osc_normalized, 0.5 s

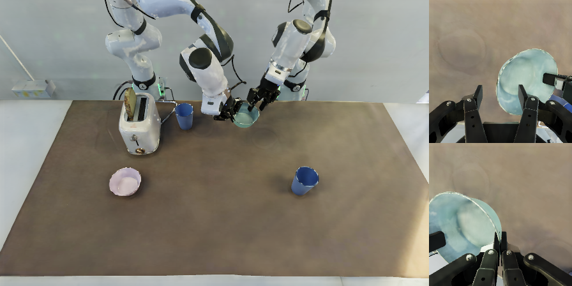R 409 42 157, -16 34 -93, 38 -85 -37, 4. L 362 138 167, 14 -31 -94, 37 -86 34, 58. Camera 1047 -36 891, -58 1 -82, 0 100 1

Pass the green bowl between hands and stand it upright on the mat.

[0.002, 0.002, -0.001, 0.000, 0.000, 0.000, 0.99, 0.005, -0.003, -0.018, -0.010, -0.005, 0.000, -0.34]
